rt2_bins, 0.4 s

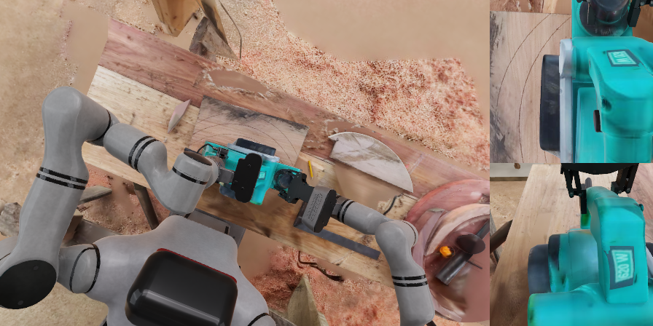R 252 -152 145, -4 66 -75, 100 4 -1, 41. L 237 22 187, 1 -9 -100, -99 -11 0, 34. Camera 322 -4 920, -8 -4 -100, 39 -92 0

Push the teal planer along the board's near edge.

0 130 147 128 128 128 128 255 130 147 129 128 128 128 255
